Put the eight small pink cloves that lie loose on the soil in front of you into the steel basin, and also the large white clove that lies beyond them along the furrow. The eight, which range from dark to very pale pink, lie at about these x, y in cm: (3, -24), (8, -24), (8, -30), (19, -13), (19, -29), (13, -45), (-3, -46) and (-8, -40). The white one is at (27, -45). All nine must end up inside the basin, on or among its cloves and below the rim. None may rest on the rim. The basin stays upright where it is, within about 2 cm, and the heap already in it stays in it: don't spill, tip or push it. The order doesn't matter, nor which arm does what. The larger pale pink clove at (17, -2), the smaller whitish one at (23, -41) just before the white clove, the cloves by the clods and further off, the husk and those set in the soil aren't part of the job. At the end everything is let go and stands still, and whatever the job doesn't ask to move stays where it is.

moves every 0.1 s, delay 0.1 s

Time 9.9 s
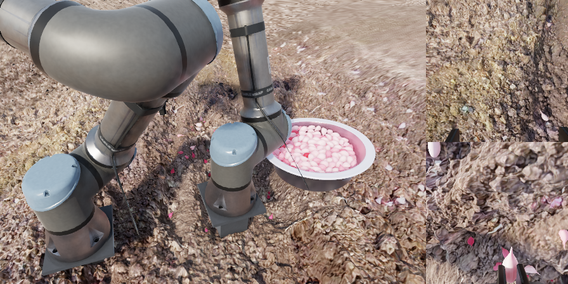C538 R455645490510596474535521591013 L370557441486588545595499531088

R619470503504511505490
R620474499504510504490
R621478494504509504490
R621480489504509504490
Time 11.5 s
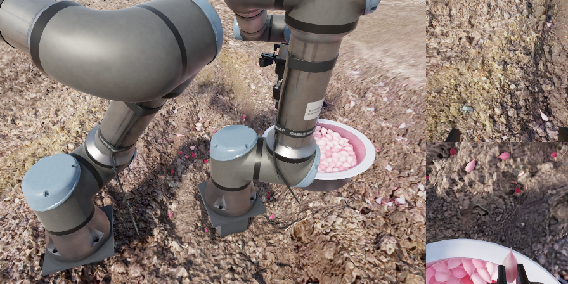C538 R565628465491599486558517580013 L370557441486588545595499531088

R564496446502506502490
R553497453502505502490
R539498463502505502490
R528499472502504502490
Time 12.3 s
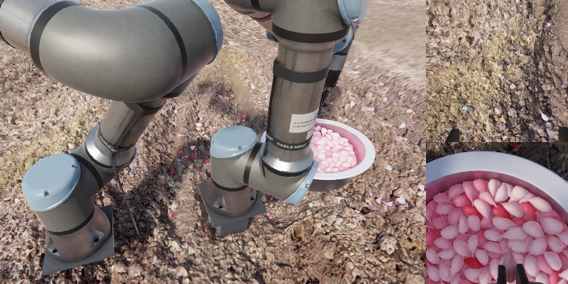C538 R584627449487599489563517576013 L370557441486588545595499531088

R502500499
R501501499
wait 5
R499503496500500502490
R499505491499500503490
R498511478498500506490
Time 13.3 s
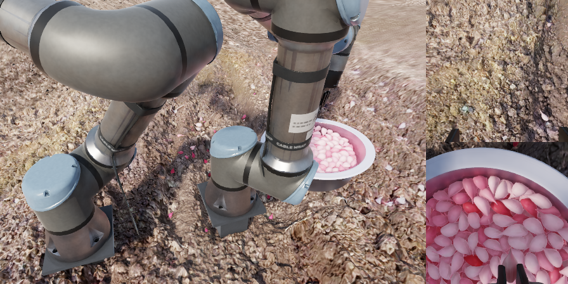C538 R585628448487598489563517576013 L370557441486588545595499531088

R497517467496500509490
R496522460496500510490
R496525457495500511490
R496526461496500510490
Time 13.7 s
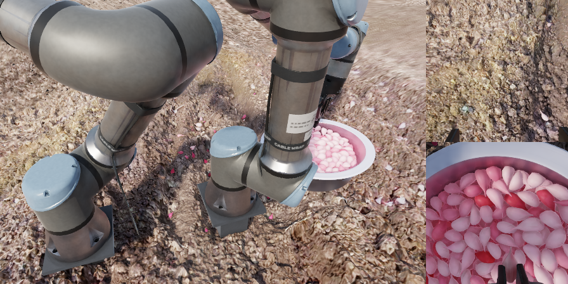C538 R584632440480597486561524575013 L370557441486588545595499531088

R496525466496500509490
R497521475497500507490
R497516482498500505490
R498511489499500503490
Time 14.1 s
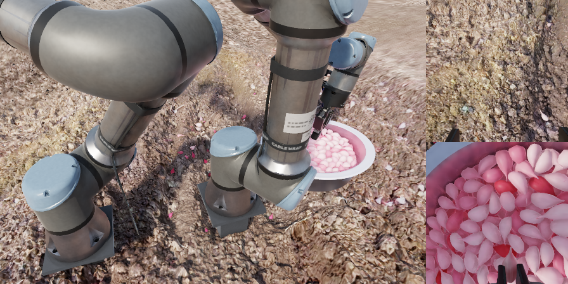C538 R584638432473595483560530574013 L370557441486588545595499531088

R499506494
R499503497
hold
hold
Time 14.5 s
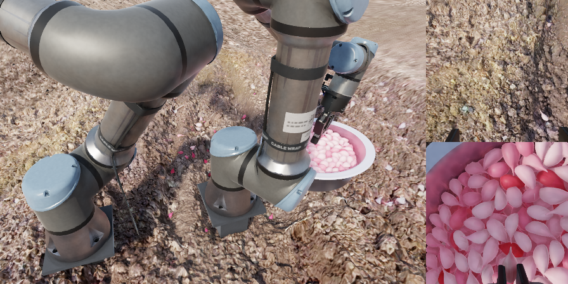C538 R583639431472594483559531574013 L370557441486588545595499531088

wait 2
R500506501
R501512501
R501516501500500500514
R501517501500500500513
R501513501500500500513
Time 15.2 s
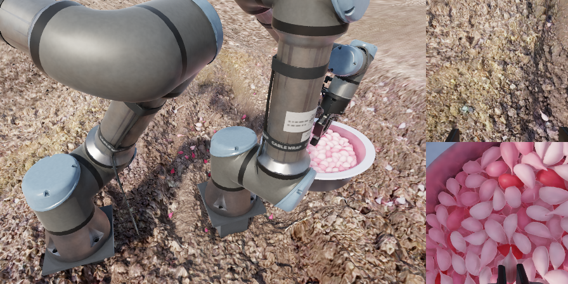C538 R584642431472594483559531574013 L370557441486588545595499531088

R500509501500500500513
R500505500500500500512
R500503500
hold
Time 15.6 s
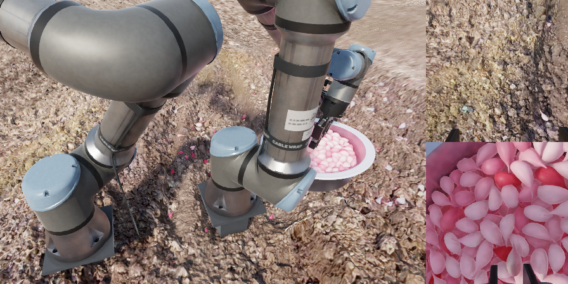C538 R584644431472594483559531574026 L370557441486588545595499531088

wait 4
R497494504500499499500
R495489508501498498500
R482481523501495497500
R471475537502493495500
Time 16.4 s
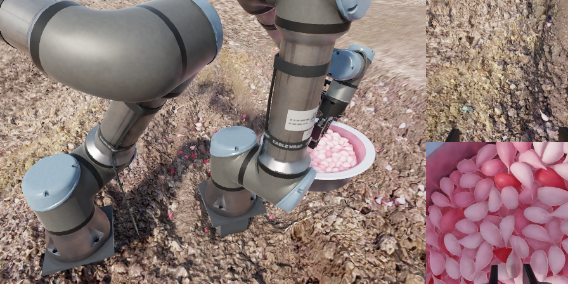C538 R583643432473595483559531575026 L370557441486588545595499531088

R453475556503490494500
R438477570503488493500
R424484577504486492500
R415489581504485492500
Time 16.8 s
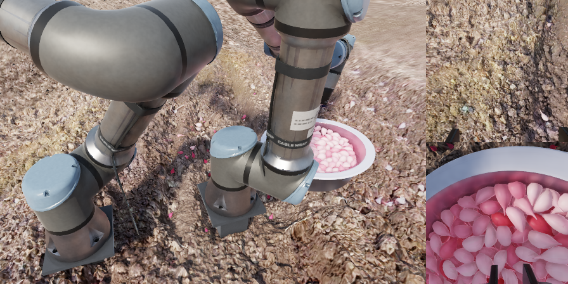C538 R571637446479596483553526580026 L370557441486588545595499531088

R408496580504485491500
R403500578504485491500
R399505574504485491500
R395508570504484491500
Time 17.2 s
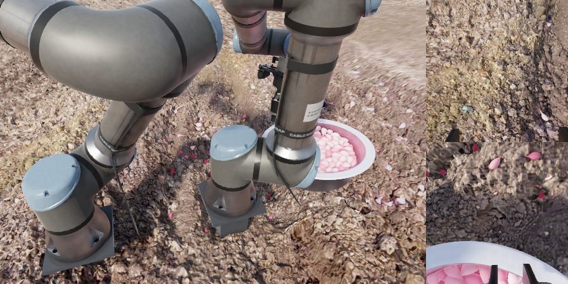C538 R550637466489598484545520587026 L370557441486588545595499531088

R392512565504484491500
R390515562504483491500
R389519558504483491500
R388523554505482490500
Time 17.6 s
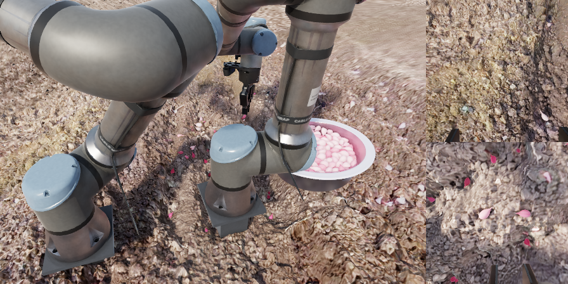C538 R525640482498599485533514593026 L370557441486588545595499531088

R387528550505482490500
R387533546505481489500
R388540542505480489500
R389546539505479488500
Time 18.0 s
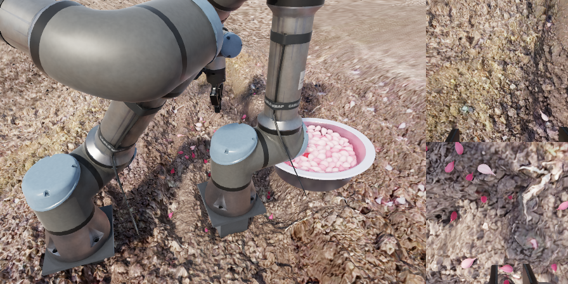C538 R498647494509599490520508598026 L370557441486588545595499531088

R397554533506479488500
R404559529506479489500
R421560522505481490500
R436558517504484491500
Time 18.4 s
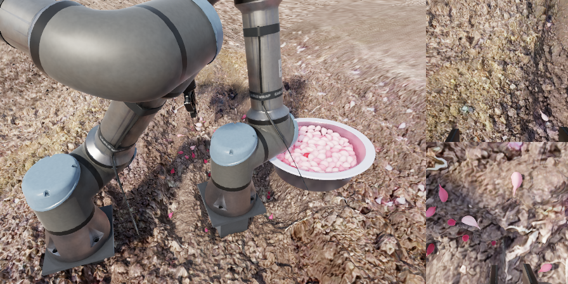C538 R474660502520598497503503600026 L370557441486588545595499531088

R455548511503488493500
R470538507502491495500
R482525504502494497500
R489515502501497498500
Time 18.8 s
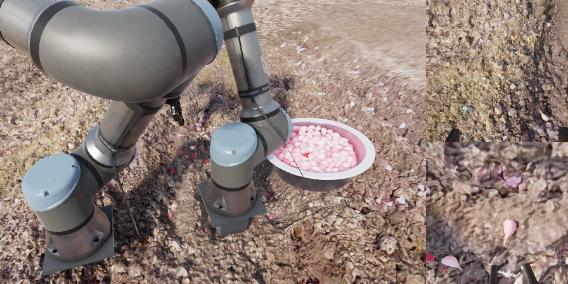C538 R464671504525597501493501600026 L370557441486588545595499531088

R494508501
R496504501
R498501501
R498500501
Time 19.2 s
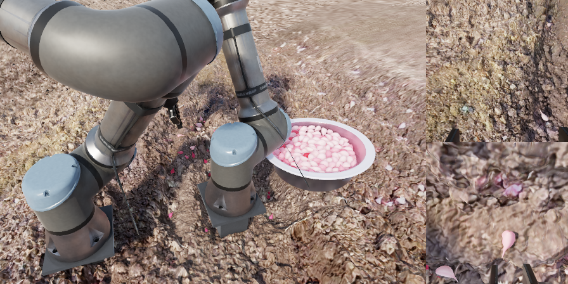C538 R463673504526596502492501600026 L370557441486588545595499531088

hold
hold
hold
hold
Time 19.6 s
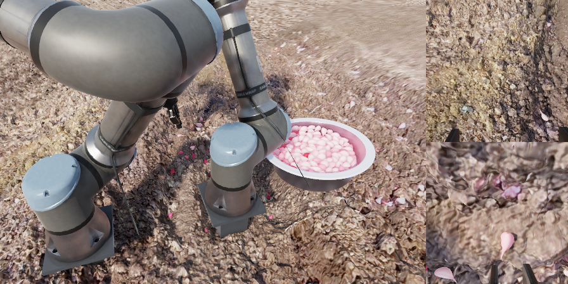C538 R462673505526596502492500600026 L370557441486588545595499531088

hold
R501504499503502498500
R501507498507505496500
R501513497513509493500
R501518496519513490500
R501521496520513489500
R501523496519513489500
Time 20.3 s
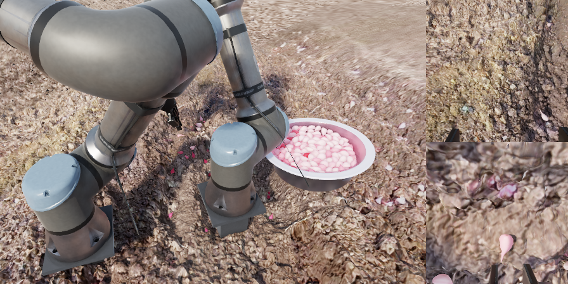C538 R462676504533594510500489599026 L370557441486588545595499531088

R501522498514509492500
R501521500509506495500
R501518501505504497500
R501515501503502499500
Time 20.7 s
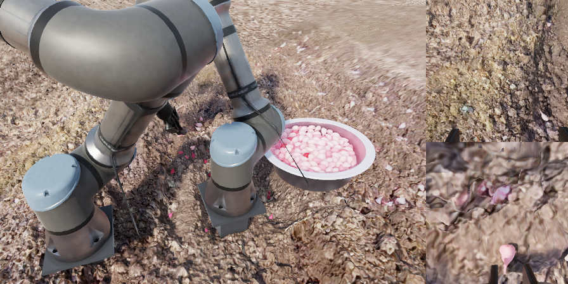C538 R463681504540590518506478597026 L370557441486588545595499531088

R501511501
R501508501
R501506501
R501504501
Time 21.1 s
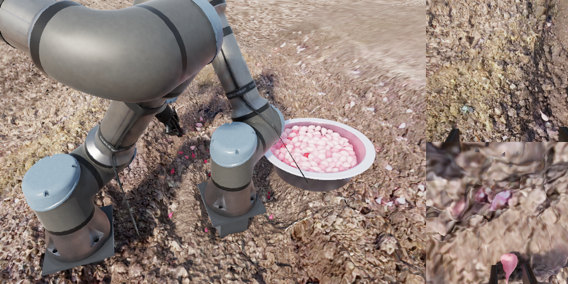C538 R463684504540590519507477597026 L370557441486588545595499531088

R501504501
R501503500
R501503501
R501503501
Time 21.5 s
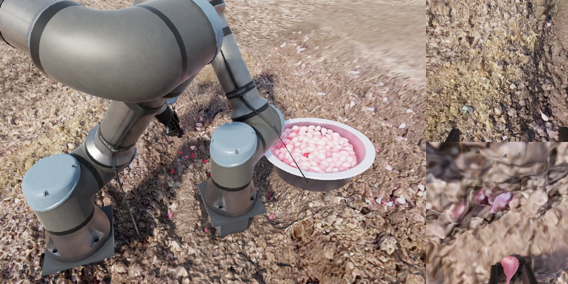C538 R463685504540589519507477597026 L370557441486588545595499531088

R501502501
hold
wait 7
R500501499
hold
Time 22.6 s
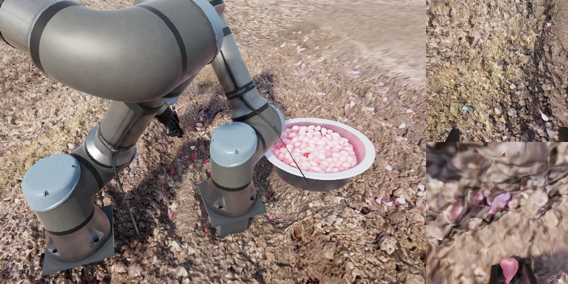C538 R463685504540590519507477597026 L370557441486588545595499531088

R500501500500500500475
R500502500500500500475
R500501500500500500475
hold
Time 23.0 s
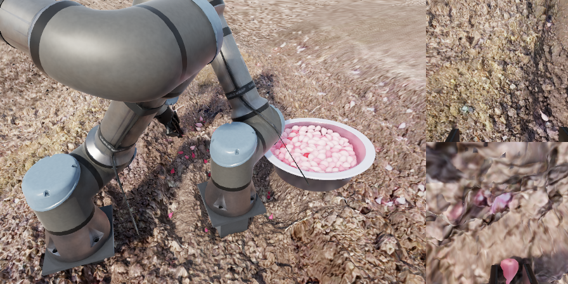C538 R463686504540590519507477597019 L370557441486588545595499531088

R500500500500500500482
R500500500500500500487
R500500500500500500487
R500495500500500500487
R500490500
R500478500
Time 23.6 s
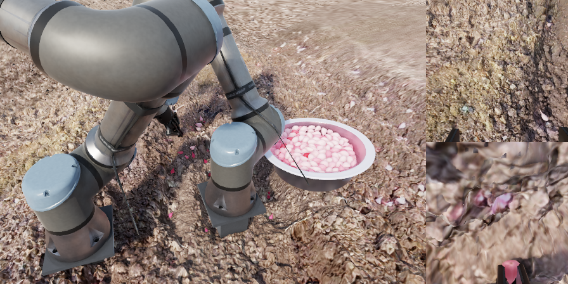C538 R463686504541589519507477597014 L370557441486588545595499531088

R499466500
R499464500
R499466500
R499475501
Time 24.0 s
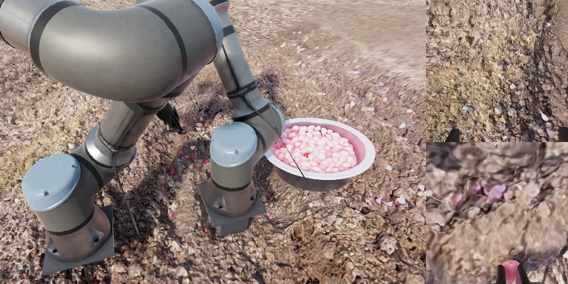C538 R463679504541589519507477597014 L370557441486588545595499531088

R499484501
R499490501
R499494501
R499496501
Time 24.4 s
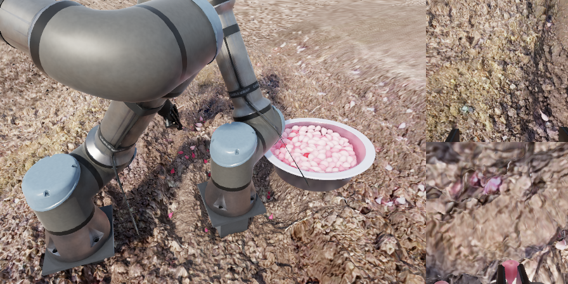C538 R463675504541589519507477597014 L370557441486588545595499531088

R499497501
R499498501
hold
hold
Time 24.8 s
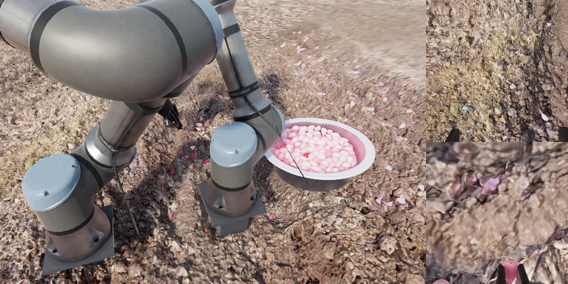C538 R463674504540590519507477597014 L370557441486588545595499531088

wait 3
R503494499499500501490
R505488498499501502490
R516471494497503505490
R527456489495505508490
R546442482493507512490
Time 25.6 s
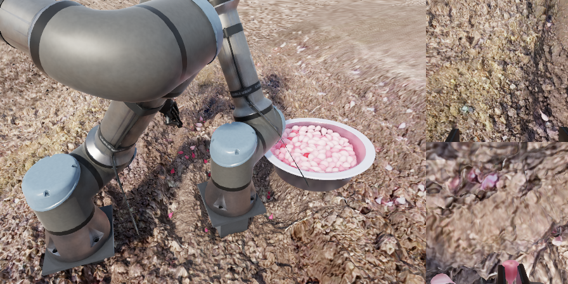C538 R466668504537591516510479597014 L370557441486588545595499531088

R562433475491509515490
R578433468490511517490
R588436463489511519490
R596443458489512519490
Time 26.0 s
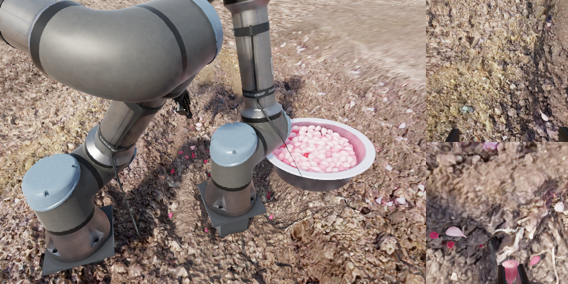C538 R480654498527596508518487597014 L370557441486588545595499531088

R601449454489511519490
R603457450490511519490
R605462447490511518490
R605469443490510518490
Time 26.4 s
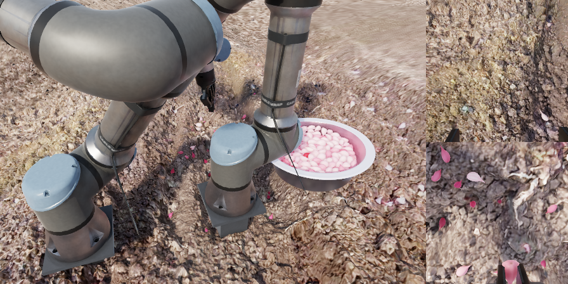C538 R505642488512599497529500596014 L370557441486588545595499531088

R605474440491510517490
R603480436491510516490
R602484433491510516490
R600489429491510516490
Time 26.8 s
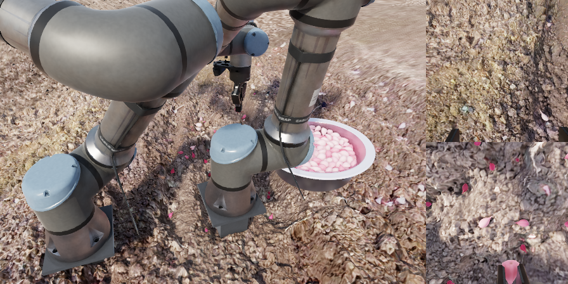C538 R530636474498599488536512593014 L370557441486588545595499531088

R598493425491509516490
R594498424492509515490
R590503422493509515490
R579511426493508514490
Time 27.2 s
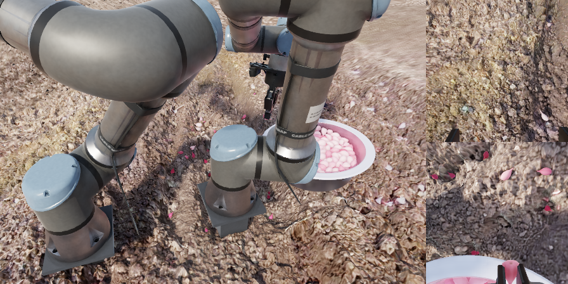C538 R554634456484597482541523588014 L370557441486588545595499531088

R570516431494507513490
R555522442495506511490
R544525452495505509490
R530524465496504507519
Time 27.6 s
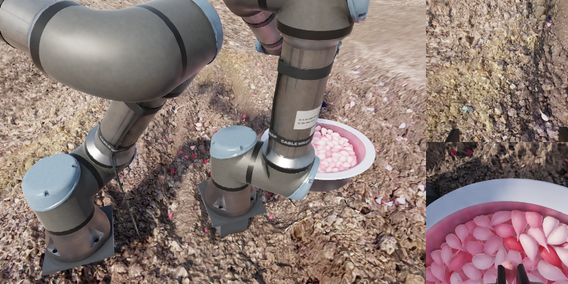C538 R571638441474594478543532585014 L370557441486588545595499531088

R520522476497503505519
R512516486498502503519
R507510492499502502519
R504506496499501501519
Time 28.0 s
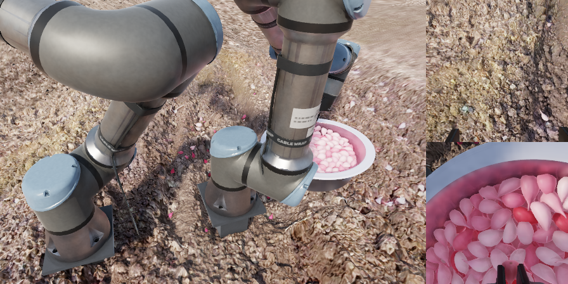C538 R575643435469592477544535583029 L370557441486588545595499531088

R502503498
R501502499
hold
hold
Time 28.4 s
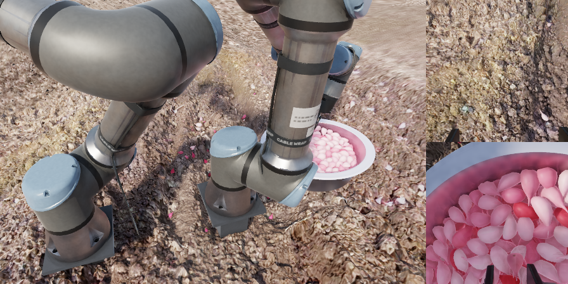C538 R576643435469592477544536582033 L370557441486588545595499531088

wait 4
R497495504
R495490507501499499500
R485482521501498497500
R476475534502498496500
R462473554502497494500
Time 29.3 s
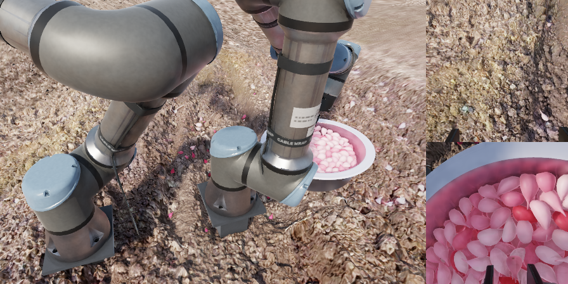C538 R574641438470593477544535583033 L370557441486588545595499531088

R450474569503496493500
R440480580503495492500
R432486587503495491500
R428494590504494490500
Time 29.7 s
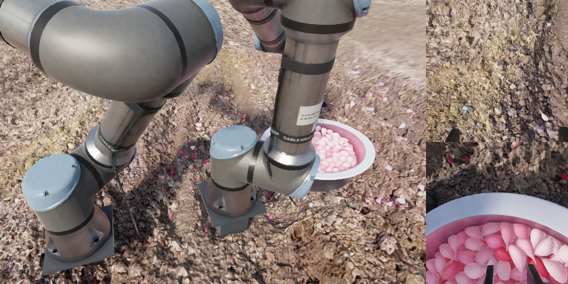C538 R562635454477595477543531585033 L370557441486588545595499531088

R425500591504494490500
R423507591504494490500
R422512590504494489500
R421517589504494489500
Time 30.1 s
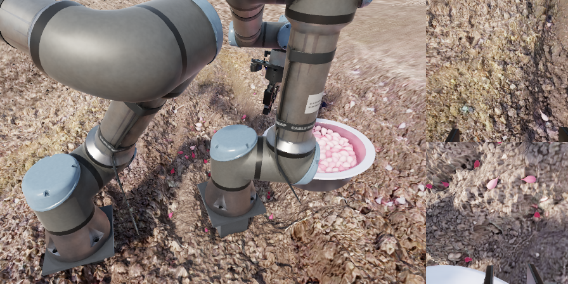C538 R545636476486597479541525588033 L370557441486588545595499531088

R421522588504494489500
R421527586504494489500
R421532585504494489500
R421538582504494488500
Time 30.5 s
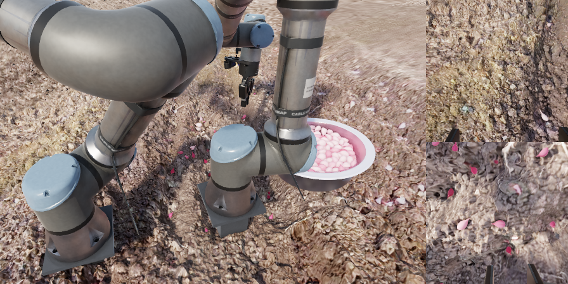C538 R527641498496598482538518591033 L370557441486588545595499531088

R422543581504494488500
R424549578504493488500
R425554577504493488500
R428561573504493488500
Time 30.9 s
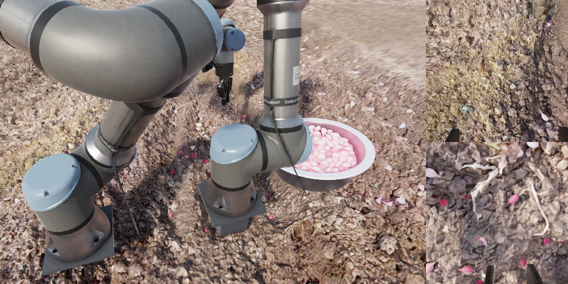C538 R509651517507599485535511593033 L370557441486588545595499531088

R430567570504493488500
R438571562504494488500
R444573555504494489500
R455569544503495491500
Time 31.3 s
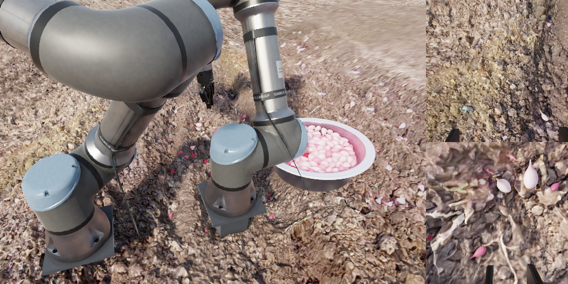C538 R493667534518598489531505595033 L370557441486588545595499531088

R465564534503496493500
R475551524502497495500
R483539516502498496500
R490525509501499497500
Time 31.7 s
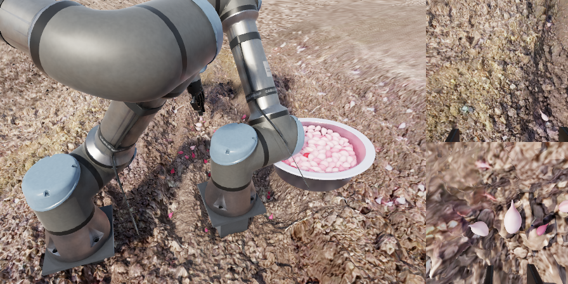C538 R485682542524597492528501596033 L370557441486588545595499531088

R494515505
R497508502
R498504501
R498502500
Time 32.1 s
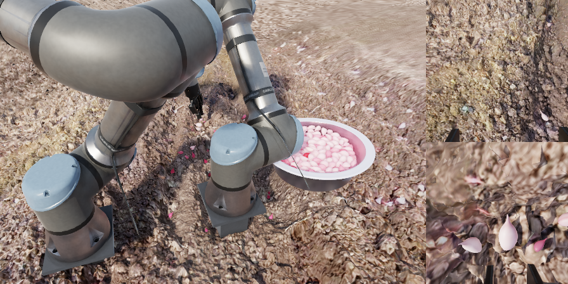C538 R484685543525597493527500596033 L370557441486588545595499531088

hold
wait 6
R500506499503500499500
R500513499507500498500
R500522499510501497500
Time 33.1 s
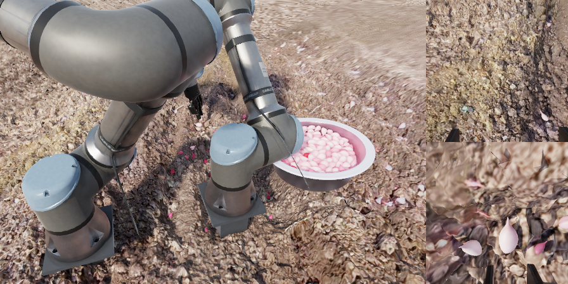C538 R483686543526597494527499596033 L370557441486588545595499531088

R500528498513501497500
R500528499510501497500
R501526500507501498500
R501521500504501499500
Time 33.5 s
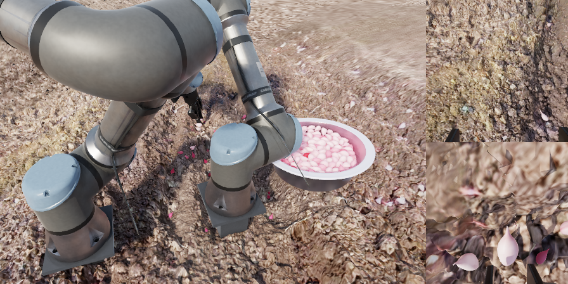C538 R483692543528596503528489595033 L370557441486588545595499531088

R501516500
R501512500
R501509500
R501506500
